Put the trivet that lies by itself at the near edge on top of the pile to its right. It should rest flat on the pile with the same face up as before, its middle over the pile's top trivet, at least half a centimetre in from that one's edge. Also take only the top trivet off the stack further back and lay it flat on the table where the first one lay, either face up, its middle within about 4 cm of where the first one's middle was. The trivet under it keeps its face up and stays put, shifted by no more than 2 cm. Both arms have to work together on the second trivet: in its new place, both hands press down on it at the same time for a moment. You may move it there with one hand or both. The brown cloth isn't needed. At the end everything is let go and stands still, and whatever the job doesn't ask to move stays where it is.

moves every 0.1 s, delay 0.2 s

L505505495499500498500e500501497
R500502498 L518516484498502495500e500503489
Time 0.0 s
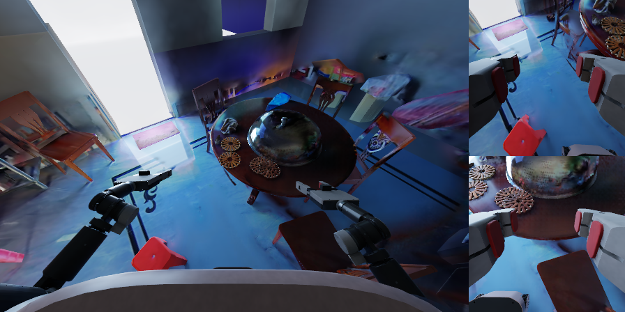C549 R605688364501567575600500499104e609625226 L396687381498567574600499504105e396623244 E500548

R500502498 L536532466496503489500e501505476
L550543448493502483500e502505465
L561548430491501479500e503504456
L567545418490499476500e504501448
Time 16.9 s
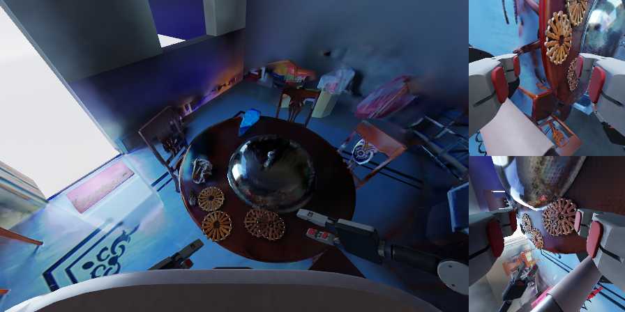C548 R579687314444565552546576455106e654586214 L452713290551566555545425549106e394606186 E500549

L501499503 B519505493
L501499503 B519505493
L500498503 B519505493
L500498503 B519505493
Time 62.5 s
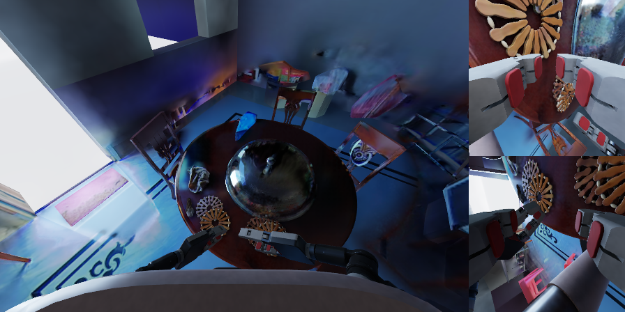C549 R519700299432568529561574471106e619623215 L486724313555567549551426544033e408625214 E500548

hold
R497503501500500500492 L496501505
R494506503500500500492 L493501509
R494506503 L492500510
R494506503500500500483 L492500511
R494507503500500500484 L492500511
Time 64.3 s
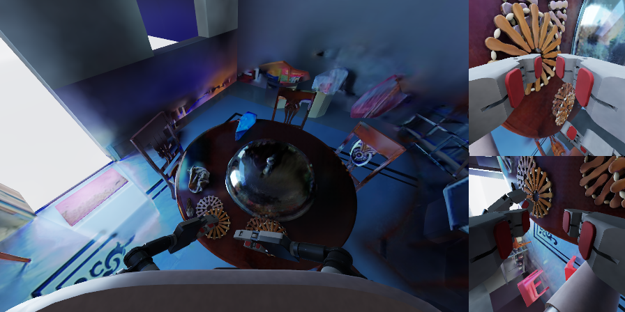C548 R509711303433568529561573471059e610626221 L475727328555567550550426545033e398627228 E500548

R495505502500500500491 L497507498
R494507503500500500491 L497509495
R493507502 L499507490
R493506502500500500495 L502504487
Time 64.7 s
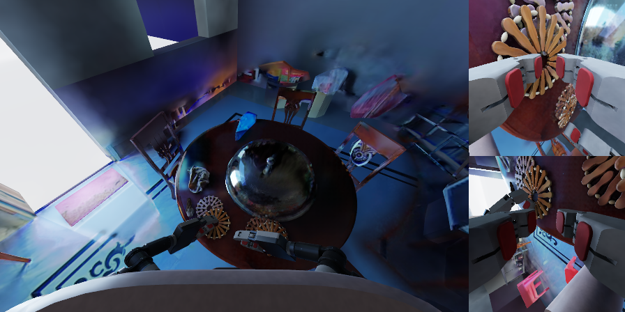C548 R507714304433568529561573471045e608626223 L474730328555567550550426545032e397627230 E500548

R494506503500500500495 L503503485
R494505503 L502502487
R495506502 L502502487
R495506502 L503501486
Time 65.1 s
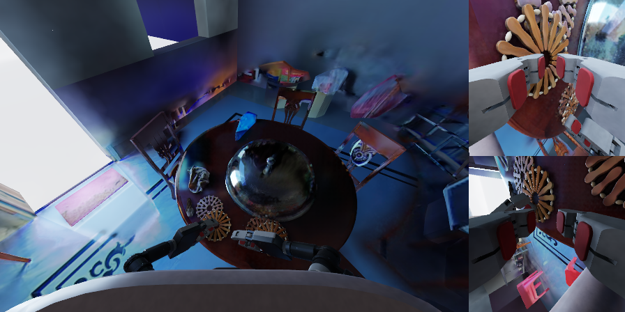C548 R504717305433568529561573471043e605627225 L474731324555567550550426544031e398627227 E500548

R494506502 L503501485
R494506502 L503501485
R496504502 L503501489
R496504502500500500493 L503501489
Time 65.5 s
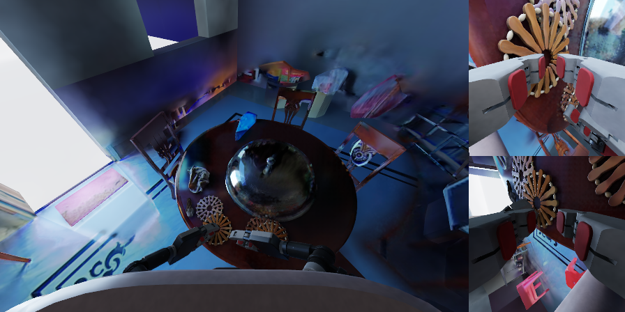C548 R502719305433568529561573471043e603627227 L475732318555567550550426544031e400626222 E500548

R495505502500500500495 L503501487
R494506502500500500508 L503502485
R494506503 L503502485
R496504502 L502501489
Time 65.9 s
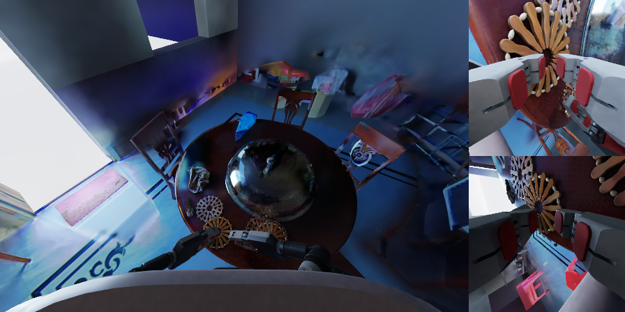C548 R500721306433568529561573471034e601627228 L477732313555567550550426544031e401626217 E500548

R495505502 L502501489
R494506502 L503501487
R495505503 L503501486
R496505502 L503502488
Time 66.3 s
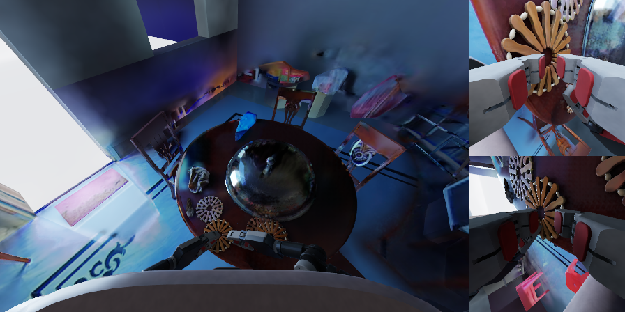C548 R498724307433568529561573471033e599627231 L478732308555567550550426544031e403625213 E500548

R496504502 L503501491
R496505502 L501500493
R496506502 L500501495
R495506502 L501501496
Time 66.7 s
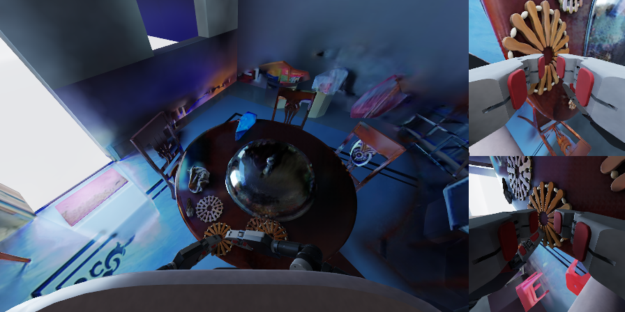C548 R496726308433568529561573471032e597627233 L479732304555567550550426544032e404624210 E500548

R496505501 L501500497
R498504501 L500501498
R499505501
R499505500
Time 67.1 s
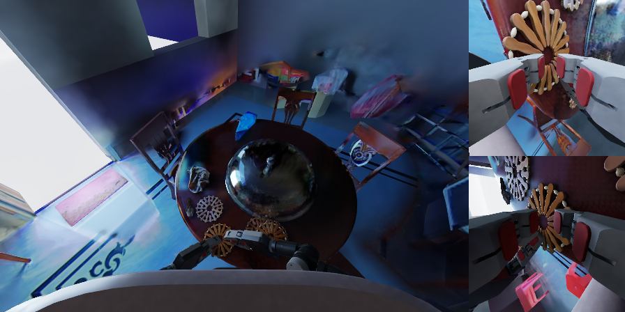C548 R495728309433568529561573471031e595627235 L479732303555567550550426544031e404623209 E500548

R499504500
R499503500
R501503500 L499501499
R502503500
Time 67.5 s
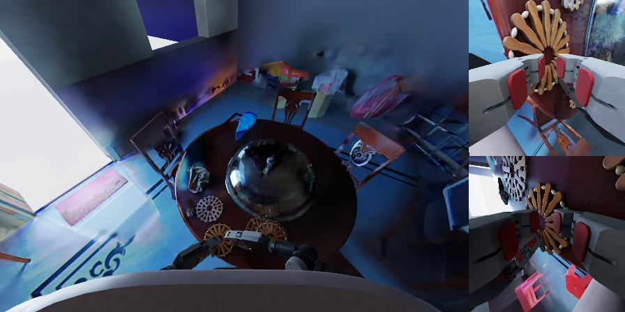C548 R494730309433568529561573471032e595627237 L479732303555567550550426544031e404623209 E500548

R502503499
R501502499 L500501499
R501502500
R502502499
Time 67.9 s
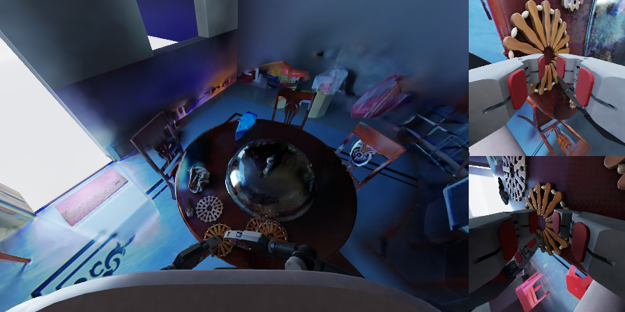C548 R494731309432567530561574471033e595627238 L479732303555567550550425544031e404623209 E500548

R502502499 L499501499
R501503499
R501503499
R502502499 L500501499
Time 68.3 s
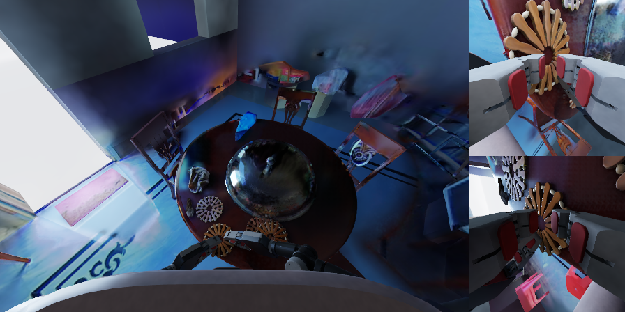C548 R494731309432567530561574471032e595627238 L479733303555567550550425544031e404623209 E500548

R502502499
R501502499 L499501499
R502502499
R502503499
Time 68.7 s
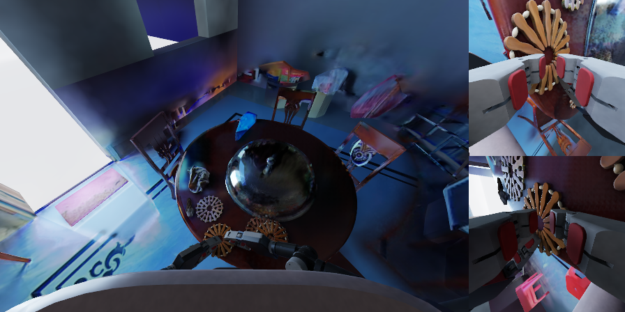C548 R495732309432567530560574471031e596626239 L479733303555567550550425544030e404623209 E500548

R501502499
hold
hold
hold
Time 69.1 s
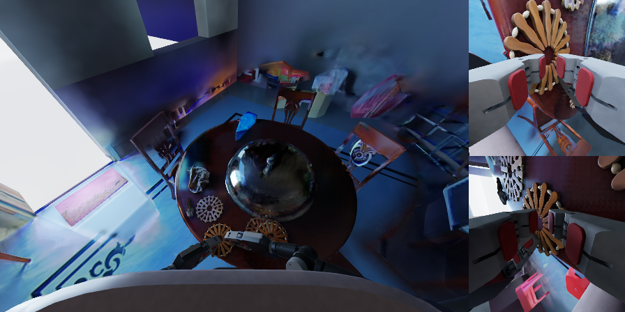C548 R495732309432567530560574471029e596626239 L479733303555567550550425544030e404623209 E500548

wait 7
R499498501 L501499500
R498496501 L502496501
R497492501 L503492502
R496488502 L503488503
R496488502 L502488503
R500489499500500500508 L500489498500500500506
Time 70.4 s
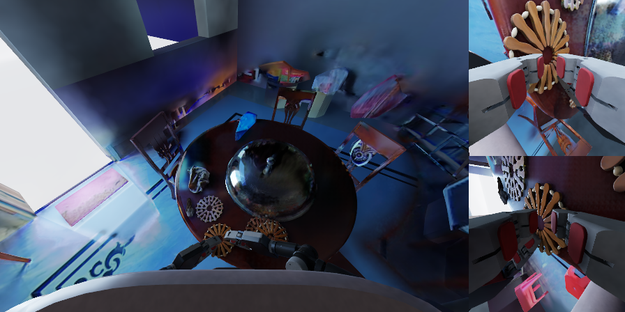C548 R495731309433568529561574471033e596627237 L479731303555567550551426545033e405623208 E500548

R503489495499500500505 L498489494
R503487495 L498488493
R504488495 L498488493
R503492496 L498492495
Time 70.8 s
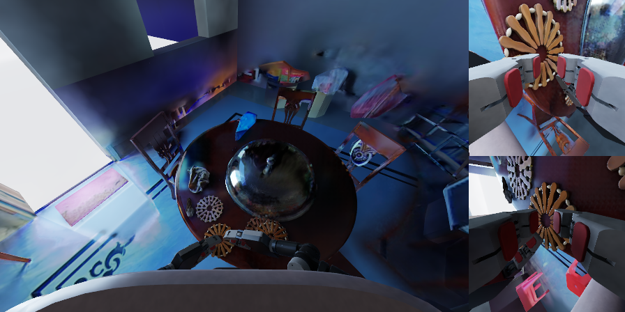C549 R495725308432568529561573471036e596627233 L479726302555567550550426545038e404622204 E500548

R504494495500500500517 L498494494500500500518
R506492493500500500519 L496492491500500500520
R507491492500500500505 L496491489500500500505
R507491492 L496491489
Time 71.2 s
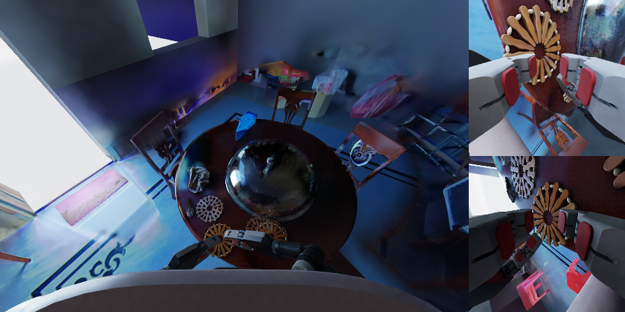C549 R496722306432568529561573471053e598627229 L478722299555567550550426545052e403620200 E500548

R507492492 L496492490
R507492492 L496492490
R504495494 L497495493
R504495495500500500518 L497495493499500500519
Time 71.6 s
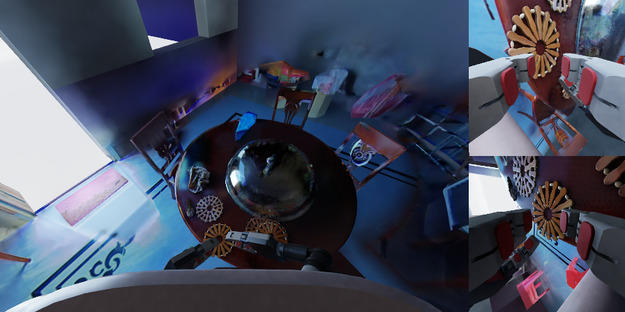C549 R500718303433568529561573471055e601627224 L476719295555567550550426545054e401618195 E500548

R506492493500500500521 L496492492500500500518
R507492492500500500506 L496491490500500500506
R507492491 L496491489
R507491492 L496492490
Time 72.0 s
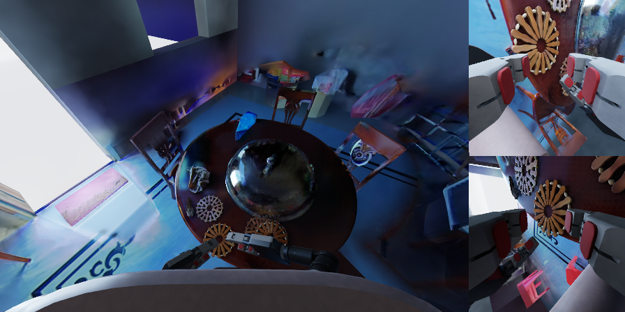C549 R502715300433568529561574471072e603627220 L474716292554568550550426545073e399615192 E500548

R507491492 L496492489
R504495495 L498495493
R504495495500500500509 L498495494500500500508
R505492493500500500508 L496492492500500500508
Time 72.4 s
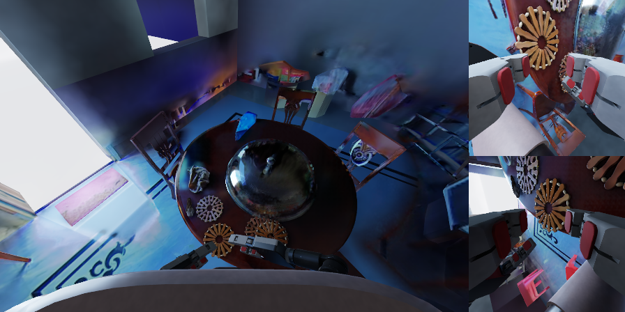C549 R504711297433568529561574471072e605626215 L473712288554568550550426545072e397612187 E500548

R506493492 L496492490
R503496495 L498496494
hold
hold
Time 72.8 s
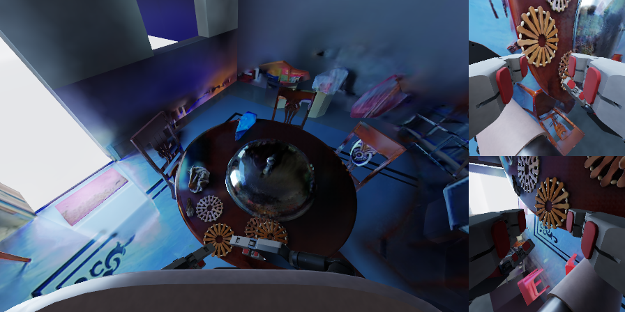C549 R506708294433568529561574471079e607625212 L471709285554568549550426546079e396610184 E500548

hold
hold
hold
hold
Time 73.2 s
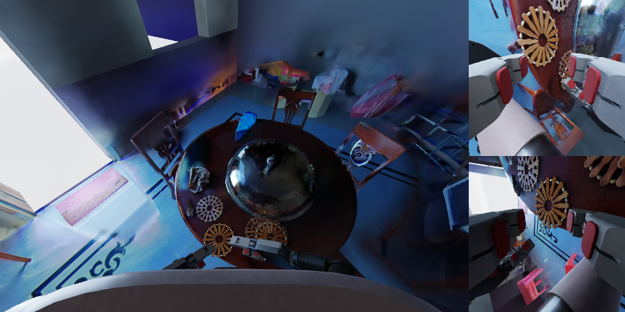C549 R507708294433568529561573471079e607625212 L471709285554568549550426546079e396609184 E500548

hold
hold
hold
hold
